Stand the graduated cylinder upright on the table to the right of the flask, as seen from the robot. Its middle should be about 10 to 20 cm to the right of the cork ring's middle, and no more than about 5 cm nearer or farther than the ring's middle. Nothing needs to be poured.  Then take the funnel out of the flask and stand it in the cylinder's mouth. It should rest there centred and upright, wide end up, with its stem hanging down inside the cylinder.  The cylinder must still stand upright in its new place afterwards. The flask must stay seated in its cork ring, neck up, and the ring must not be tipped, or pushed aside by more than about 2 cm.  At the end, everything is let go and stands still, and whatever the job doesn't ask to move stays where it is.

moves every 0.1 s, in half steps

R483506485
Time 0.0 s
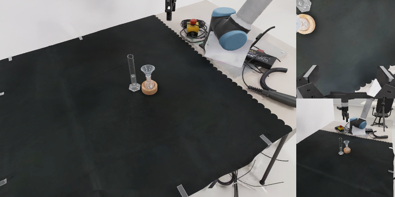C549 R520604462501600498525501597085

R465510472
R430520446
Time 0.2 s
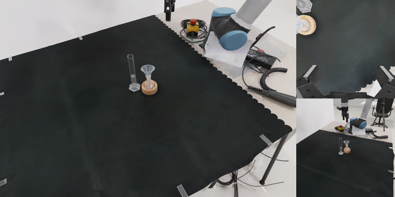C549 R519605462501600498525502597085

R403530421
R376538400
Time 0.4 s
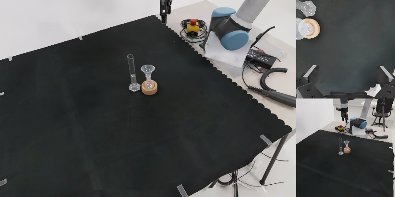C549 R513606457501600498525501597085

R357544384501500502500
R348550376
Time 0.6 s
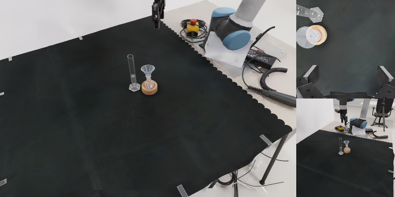C549 R505608451501600498525501597085

R343556370
R351564376
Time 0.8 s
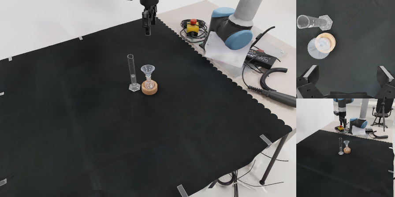C549 R495611443501600498525501597085

R359572383503500500500
R380574399
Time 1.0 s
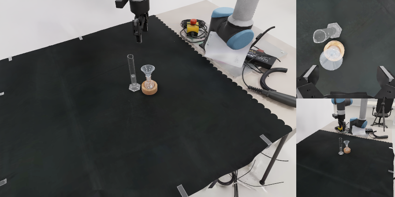C549 R486615436501600499525501597085

R398576415
R426568437
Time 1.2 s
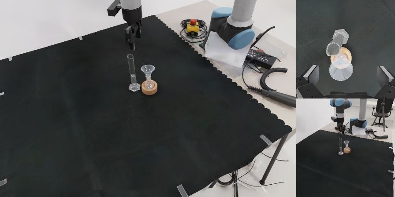C549 R480620431500600499525501597085

R445558454
R466542471
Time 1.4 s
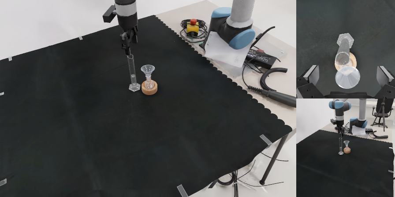C549 R476623428500600499525500597085

R481528482
R490516490
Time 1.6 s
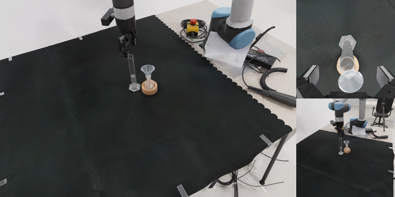C549 R474625426500600499525500597085

R496508495
R500504497
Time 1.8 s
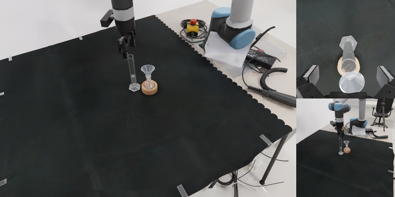C549 R474626426501600500525500597085

hold
hold
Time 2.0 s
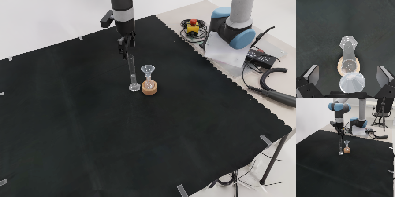C549 R474626426501600500525500597085

hold
hold
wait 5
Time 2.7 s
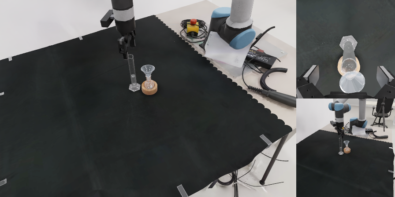C549 R474626426501600500525500597085

hold
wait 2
R500520503501500502485
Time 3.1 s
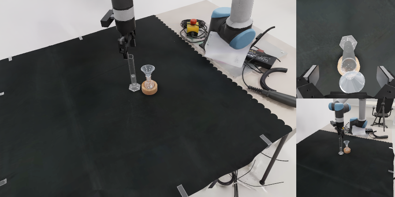C549 R474626426501600500525500597085

R500536503501500502485
R500556503501500502485
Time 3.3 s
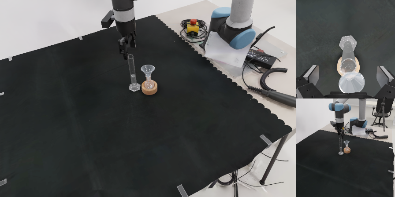C549 R474627426500600500525500597085

R500574503
R500580503500500500481
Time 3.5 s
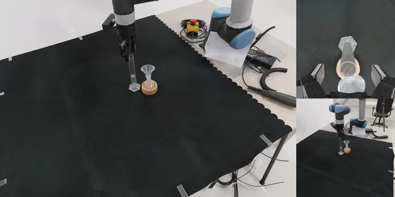C549 R475631426500600500525500597070

R498582501500500500486
R498572501500500500486
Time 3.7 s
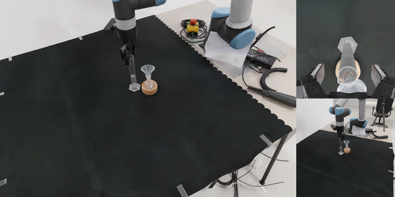C549 R475635426500600500525500597070

R498560501500500500486
R498542501500500500489
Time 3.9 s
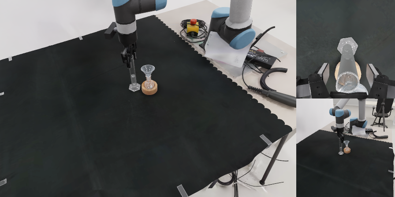C549 R475639426500600500525500597056

R498528501500500500493
R497518500500500500487
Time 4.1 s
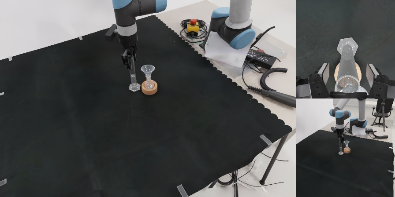C549 R475641426500600500525500597054

R497510500500500500487
R497506500500500500460
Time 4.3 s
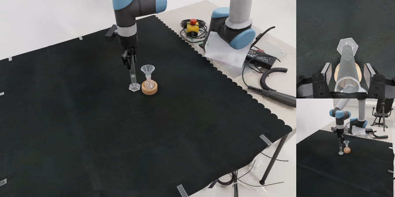C549 R475642426500600500525500597047

R497504500500500500460
R498504501500500500460
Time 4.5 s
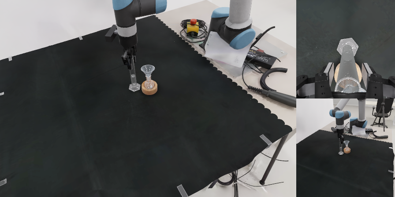C549 R475642426500600500525500597037

R498502501500500500460
R500502500500500500469
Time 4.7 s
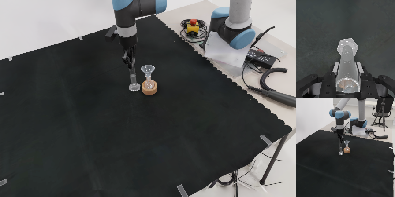C549 R474642426500600500525500597023

R500500500500500500477
R500500500500500500477
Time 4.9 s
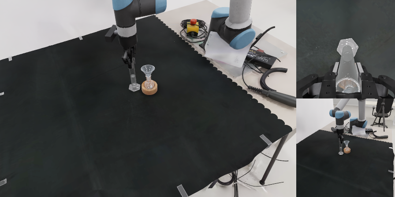C549 R474642426500600500525500597023

R501480504500500500477
R502460509
R503454549
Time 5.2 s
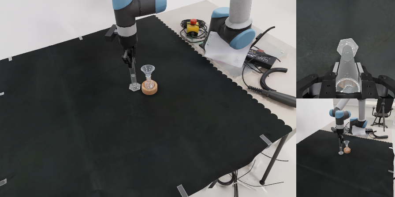C549 R475641427500600500525500597023

R504452584
R505462617
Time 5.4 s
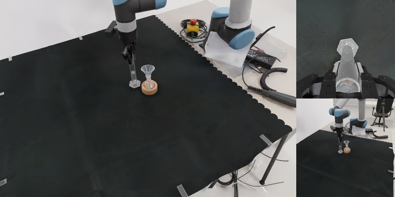C549 R475639429500600500525500597023

R507472639
R508484637
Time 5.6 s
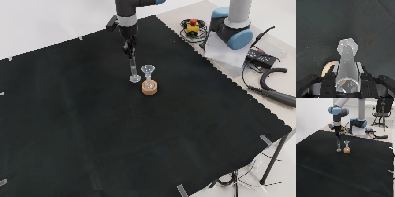C549 R475637439500600500525500597023

R508492627
R508502599
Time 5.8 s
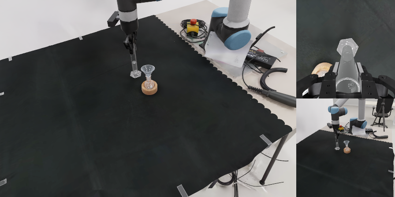C549 R475636445500600500525500597023

R505510573
R504508546
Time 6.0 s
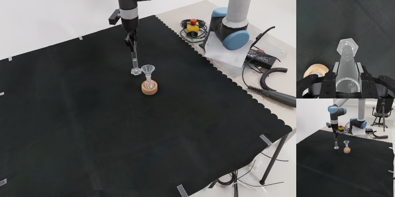C549 R476637452500600500525500597023

R503504526
R501500514
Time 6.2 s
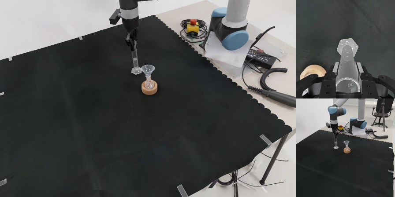C549 R476638454500600500525500597023

R499496506
R500494503
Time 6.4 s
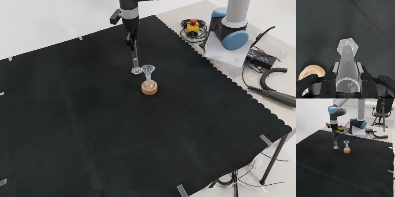C549 R476638455500600500525500597023

R500494500
R500494500
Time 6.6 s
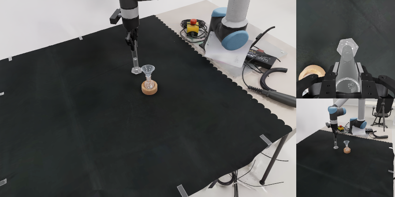C549 R476638455500600500525500597023

R500496500
hold
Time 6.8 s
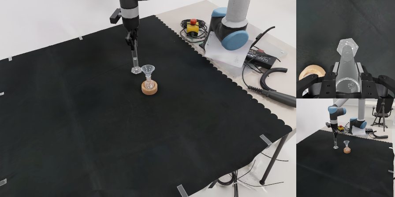C549 R476638455500600500525500597023

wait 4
R500512500
R500524500
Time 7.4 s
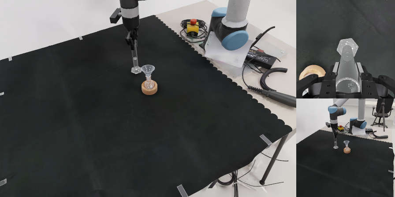C549 R476638455499600500525500597023

R500528500
R500530500
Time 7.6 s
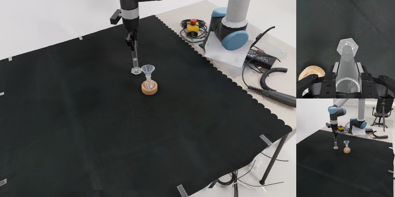C549 R476639455499600500525500597023

R500524500500500500540
R500518500500500500540
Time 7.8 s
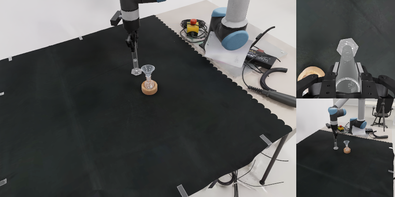C549 R476641455499600500525500597023

R500512500500500500540
R500508500502500499540
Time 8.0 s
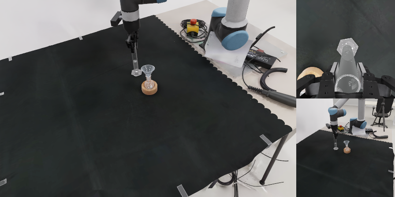C549 R476641455499600500525500597037

R500506500500500497540
R500506500500500497540
